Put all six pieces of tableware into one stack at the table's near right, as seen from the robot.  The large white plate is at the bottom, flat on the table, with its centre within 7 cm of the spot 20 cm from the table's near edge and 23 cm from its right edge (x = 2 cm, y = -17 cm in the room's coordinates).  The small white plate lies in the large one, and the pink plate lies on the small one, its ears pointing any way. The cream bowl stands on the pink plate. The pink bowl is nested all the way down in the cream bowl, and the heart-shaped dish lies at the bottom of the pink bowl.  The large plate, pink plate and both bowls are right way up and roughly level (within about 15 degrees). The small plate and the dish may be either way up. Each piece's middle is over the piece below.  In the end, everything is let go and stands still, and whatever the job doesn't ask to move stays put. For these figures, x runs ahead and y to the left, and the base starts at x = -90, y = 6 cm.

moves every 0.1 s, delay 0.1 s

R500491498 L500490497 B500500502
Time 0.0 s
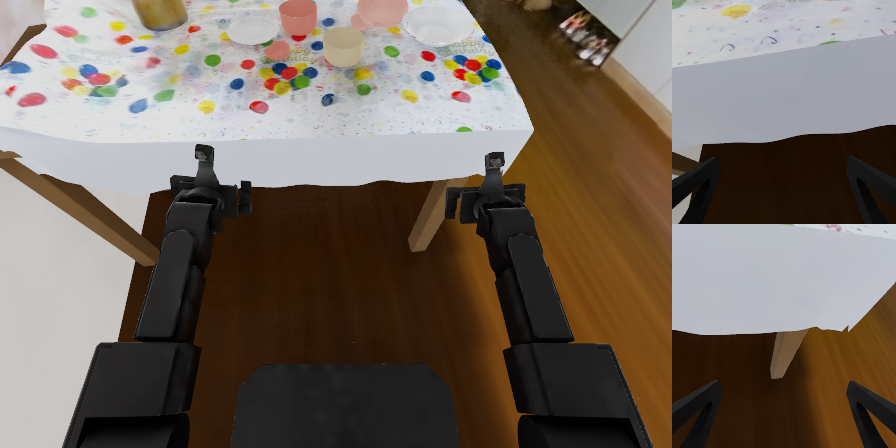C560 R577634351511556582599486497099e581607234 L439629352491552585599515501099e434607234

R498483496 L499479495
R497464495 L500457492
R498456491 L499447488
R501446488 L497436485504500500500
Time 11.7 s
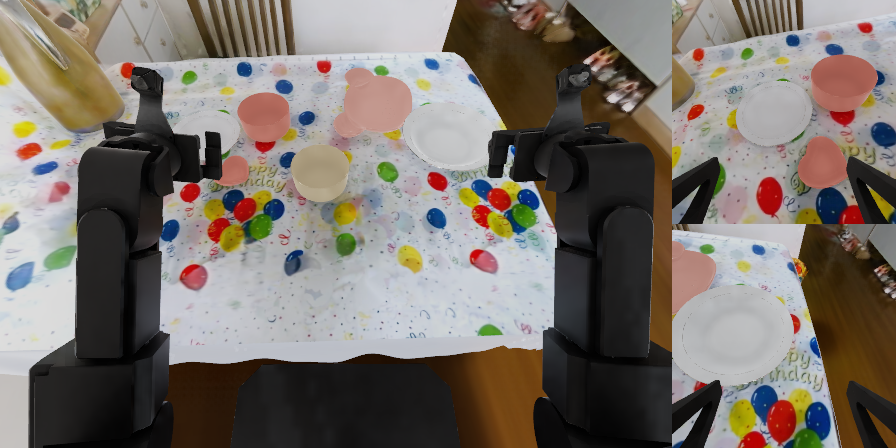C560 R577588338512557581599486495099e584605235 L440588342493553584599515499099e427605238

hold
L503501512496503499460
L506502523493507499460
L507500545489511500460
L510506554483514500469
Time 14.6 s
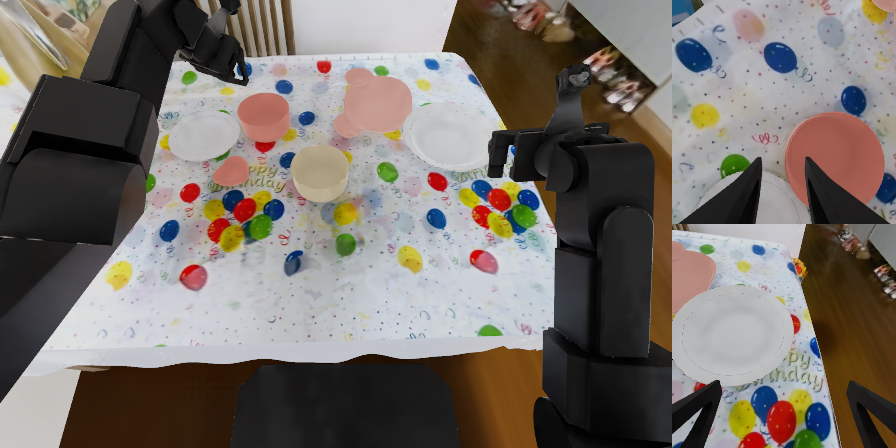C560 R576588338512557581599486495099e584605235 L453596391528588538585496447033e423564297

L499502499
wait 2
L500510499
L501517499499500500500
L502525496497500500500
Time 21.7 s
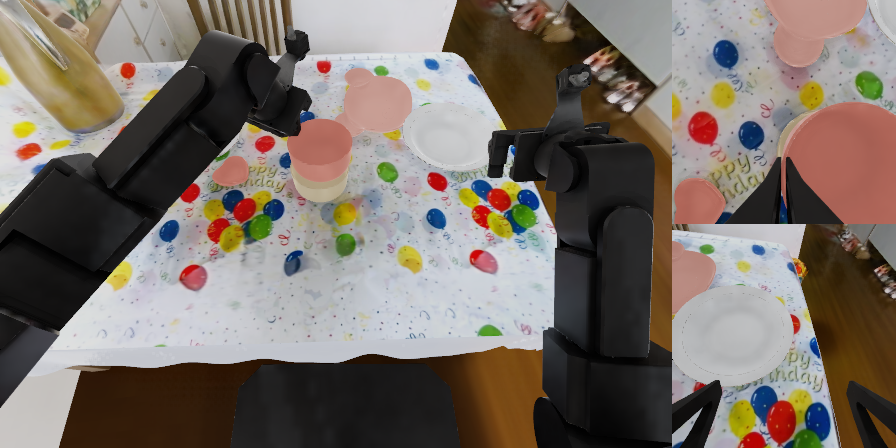C560 R576588338512557581599486495099e584605235 L484591350528589536585495447003e413573285

hold
L498504501499500502497
L496510501498500504497
L497515500499500503497e492488505
L498520500e490487504
L495522498498501504497
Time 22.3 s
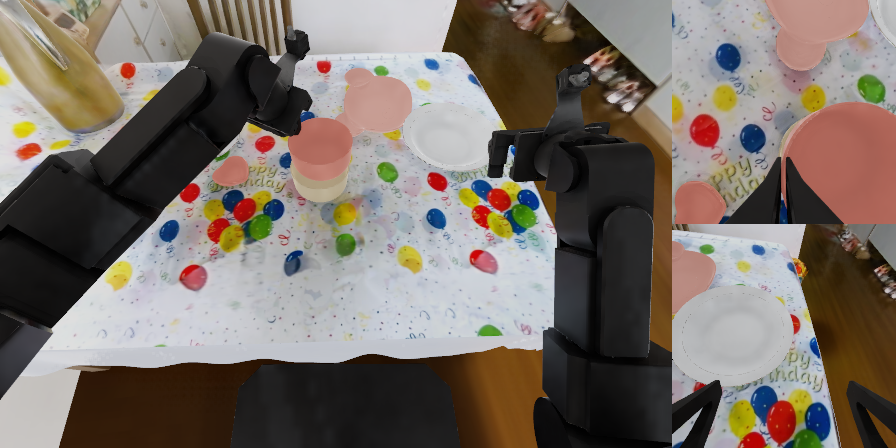C560 R576588338512557581599486495099e584605235 L484594351527589538585497447003e412571286

L498521498497500502497
L501521497497500501497
L501522496497500500497e497495501
L502523495497501501497e496493502
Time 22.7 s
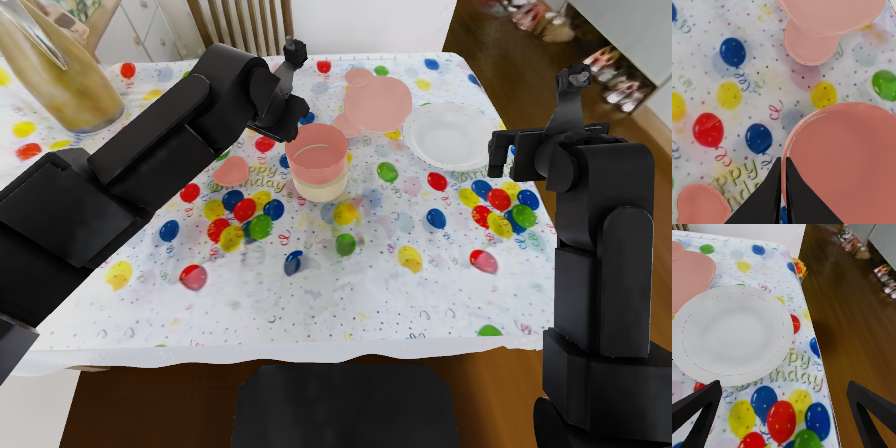C560 R576588338512557581599486495099e584605235 L484597352528588539585496447003e410569286

L496523495497501504497
L497512500
L498508500
L498507500
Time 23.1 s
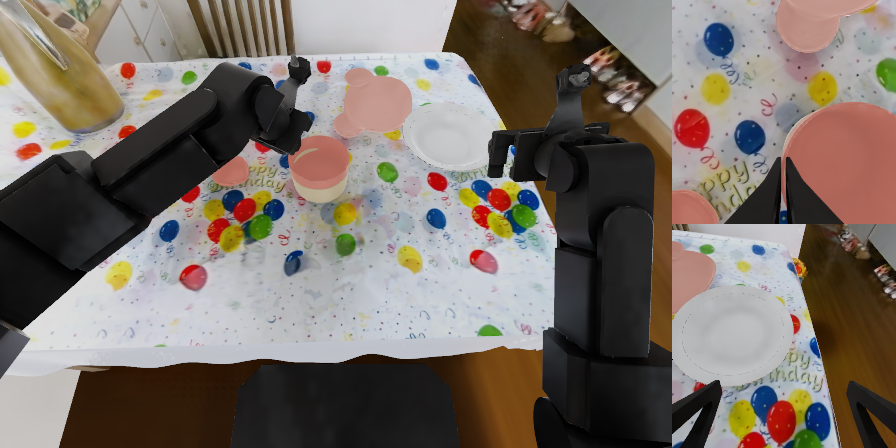C560 R576588338512557581599486495099e584605235 L484601350526589537584497446003e409568286

L499507500
L500505499
L500505499
L500505499
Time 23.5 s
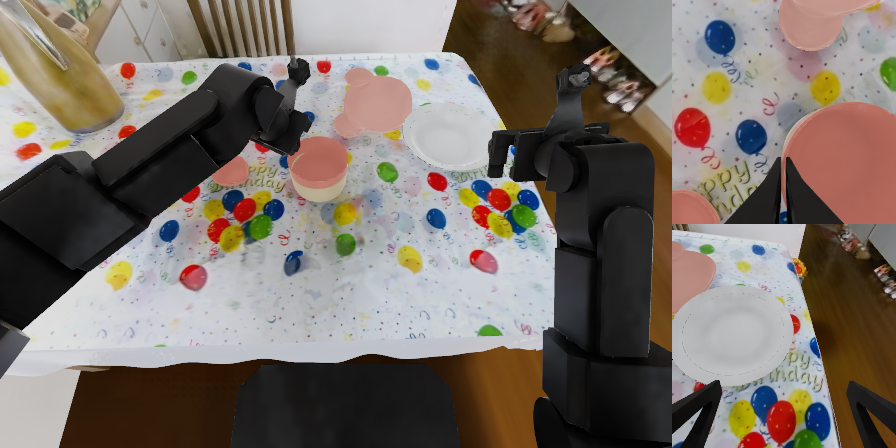C560 R576588338512557581599486495099e584605235 L483602351526589537585497447003e409568286

L500504499
L500504499
L500504498
L500504498
L500504499
L501504499
L500504499
L500504498
L500504499
L500504499
L500504498
L500504499
L500504499
L500504498
L500504499
L501504499
L500504498
L500504498
L500504499499500500521
L500504498499500500521
L500505498499500500516
L500504498
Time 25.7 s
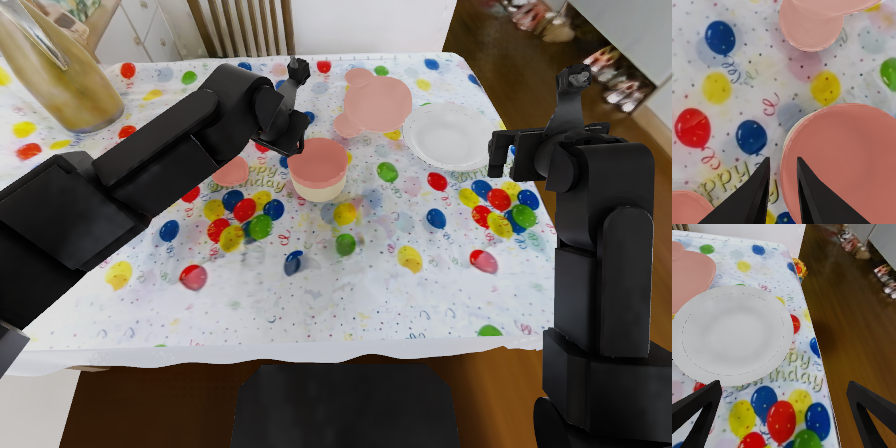C560 R576588338512557581599486495099e584605235 L483602351526589537585497447022e409568286

L500505498
L500505498
L500505498
R496502499499497495460 L500494498
R492504499498494490460 L500483499
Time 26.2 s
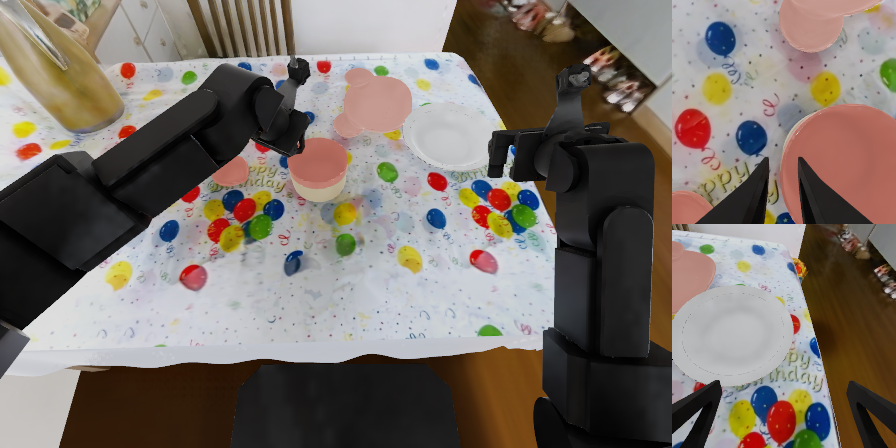C560 R576588338512557581599485496085e585604235 L483602350525590536585497447022e409567287

R487506498496490482460 L501472502
R481508497495487477464 L503468502e494478511
R477509496494484474480 L495476500501498496500e487480504
R475509495494483473494 L484486500500495496500
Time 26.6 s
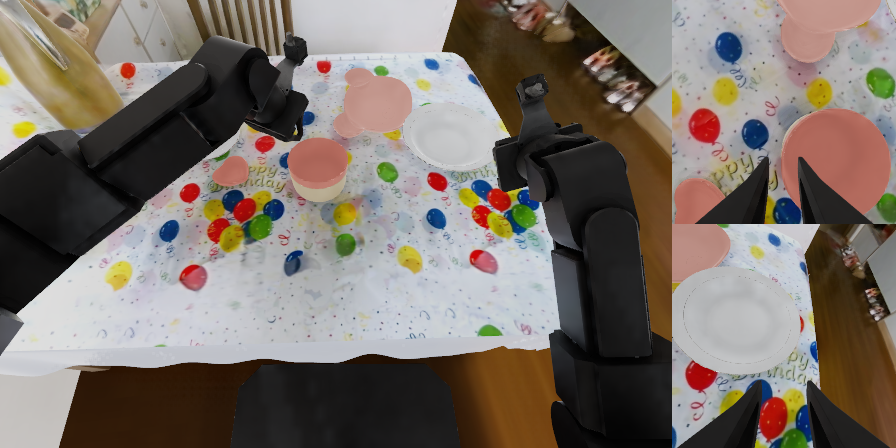C560 R570591337516559579589456515027e591602237 L482591352527589537586495449022e407564287

R476508496495483472500 L469503495496490491500
R475505498495483472500 L462509495494486485500
R475505498495482472500 L445519493491481482500e466510458
R475505499495482472500 L438522493490478480500e467511454
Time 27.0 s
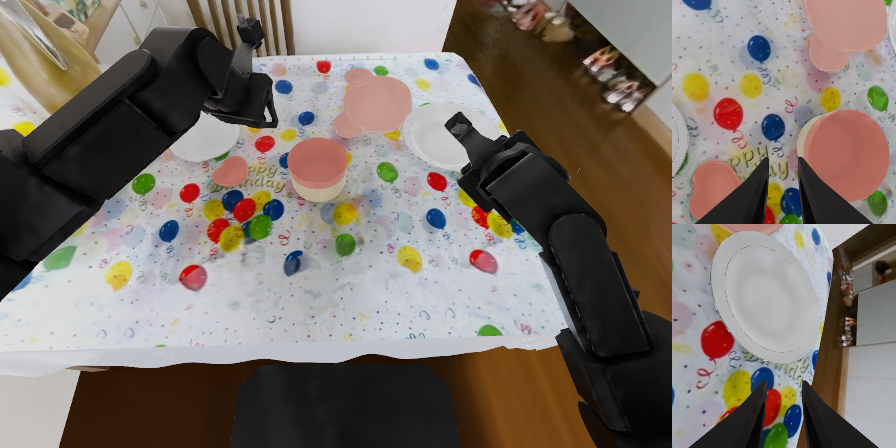C560 R560595335520559578558429539027e598598242 L469591352538585537590474466022e398562279

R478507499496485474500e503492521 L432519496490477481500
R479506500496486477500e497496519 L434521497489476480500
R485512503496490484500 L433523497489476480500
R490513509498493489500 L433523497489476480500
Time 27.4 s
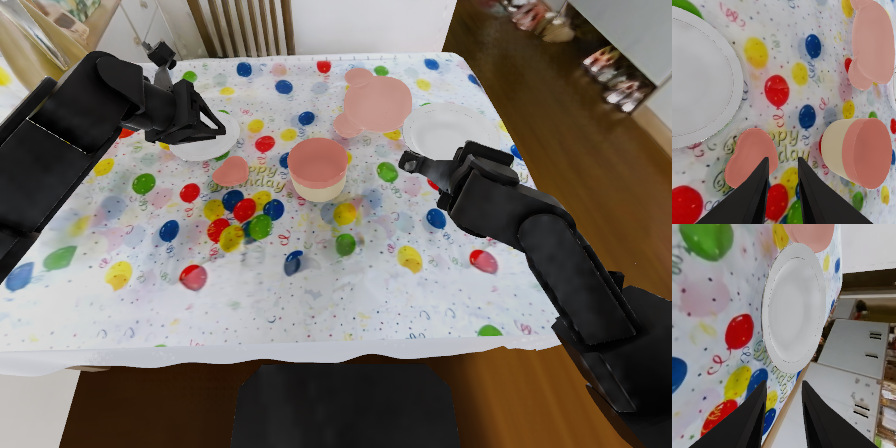C560 R553598335524556579523418552027e600595249 L445595352551576540583445499022e388566263

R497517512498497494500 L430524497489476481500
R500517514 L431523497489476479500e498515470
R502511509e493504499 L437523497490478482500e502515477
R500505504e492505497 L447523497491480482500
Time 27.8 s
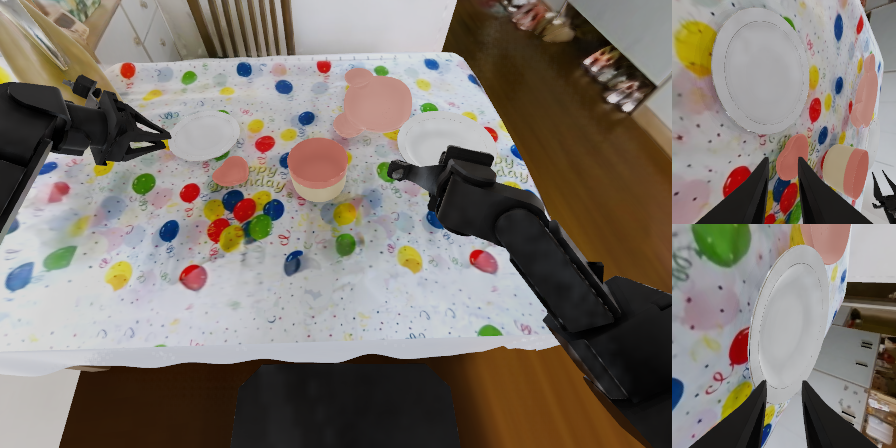C560 R553604338525556579516417554027e599594252 L417599353556567549562427529022e385569253

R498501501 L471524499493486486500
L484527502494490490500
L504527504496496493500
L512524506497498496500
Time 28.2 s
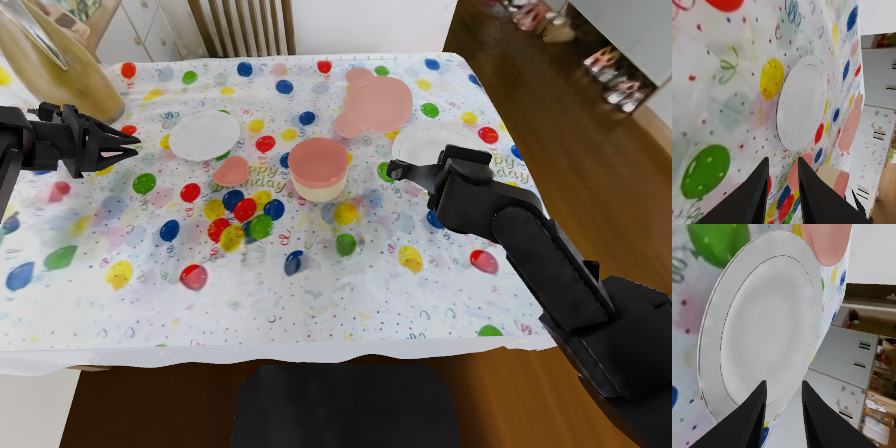C560 R553603339524556579517417553027e598595252 L408605354557563553547422542022e386572251

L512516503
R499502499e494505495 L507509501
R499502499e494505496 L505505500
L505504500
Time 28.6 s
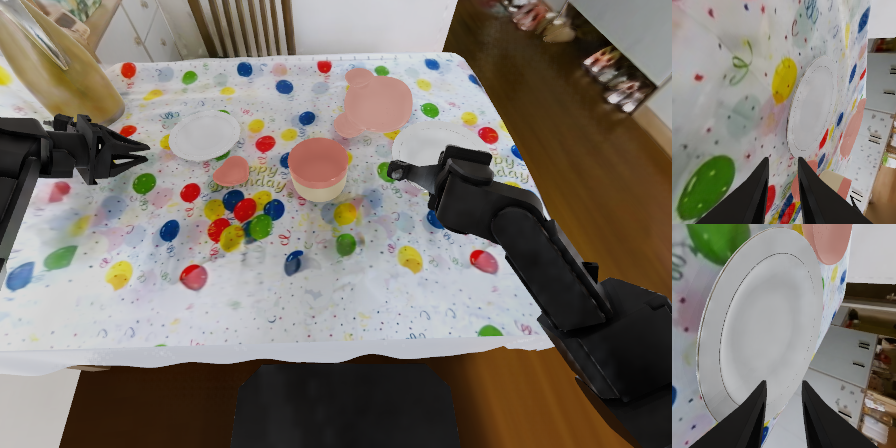C560 R553603339525556579517417554027e597595251 L410608355557562553545422543022e388574252

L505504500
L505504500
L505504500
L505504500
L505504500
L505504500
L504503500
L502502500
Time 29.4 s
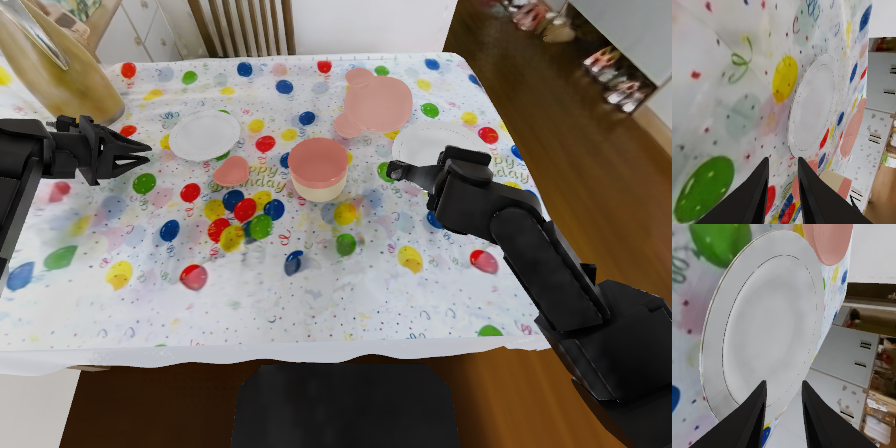C560 R553603339525556579517417554027e597596250 L411609355558562553545422543022e388574252

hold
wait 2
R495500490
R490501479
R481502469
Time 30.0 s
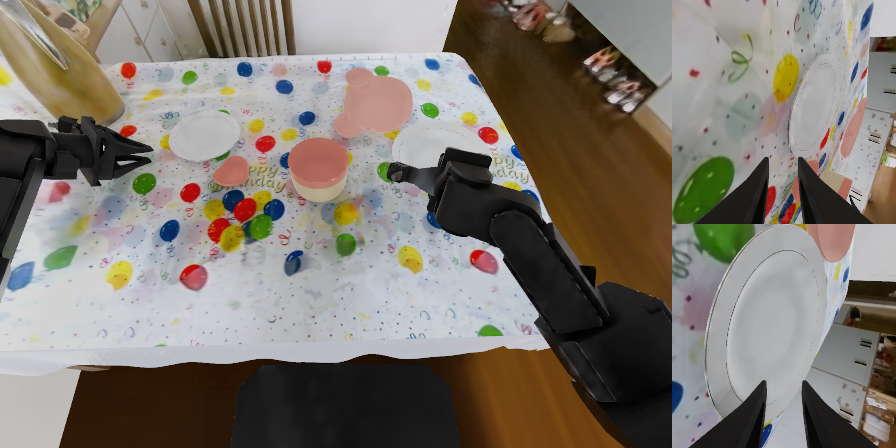C560 R553605336527557578517418554027e596597248 L411609354558562553544422544022e388574252

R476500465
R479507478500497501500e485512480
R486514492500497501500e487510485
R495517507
